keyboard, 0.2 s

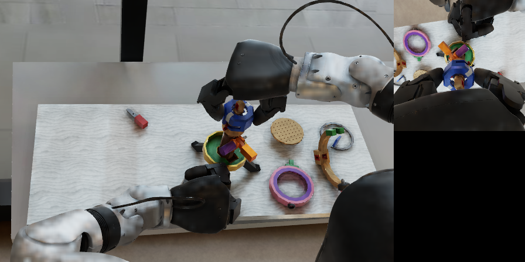R 139 567 486, 0 100 -1, -100 0 2, 43, tips -22 72 125, -21 123 117, -53 60 56. L 123 705 445, 26 50 83, 95 3 -32, 10, tips 1 74 125, 0 91 128, 42 40 58. Camera 780, 11 78 62, 99 -14 0

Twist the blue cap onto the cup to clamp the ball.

R> f3 x43 L> x10
